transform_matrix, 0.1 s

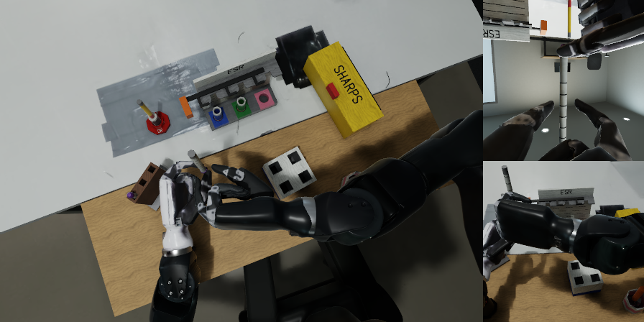R 413 153 308, 90 35 -25, -36 93 -1, 26, tips 4 99 176, 6 143 192, -8 97 125, -27 96 127, -46 99 126. L 435 158 247, 30 -77 56, 93 36 0, 10, tips 36 103 155, 39 140 164, 38 104 105, 57 107 99, 74 111 95. Camera 339 122 841, 15 -5 -99, -30 -95 0
right matrix: -0.227 -0.361 0.904 0.413 -0.094 0.932 0.349 0.153 -0.969 -0.005 -0.246 0.308; gripper: 0.026; thumb: 0.004 0.099 0.176; index: 0.006 0.143 0.192; middle: -0.008 0.097 0.125; ring: -0.027 0.096 0.127; little: -0.046 0.099 0.126
left matrix: 0.201 0.931 0.304 0.435 -0.518 0.364 -0.774 0.158 -0.831 -0.002 0.556 0.247; gripper: 0.010; thumb: 0.036 0.103 0.155; index: 0.039 0.140 0.164; middle: 0.038 0.104 0.105; ring: 0.057 0.107 0.099; little: 0.074 0.111 0.095

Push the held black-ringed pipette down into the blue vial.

right matrix: -0.243 -0.362 0.900 0.424 -0.091 0.932 0.351 0.158 -0.966 0.004 -0.259 0.305; gripper: 0.032
left matrix: 0.201 0.931 0.306 0.436 -0.512 0.366 -0.777 0.160 -0.835 -0.001 0.550 0.246; gripper: 0.000; thumb: 0.036 0.103 0.156
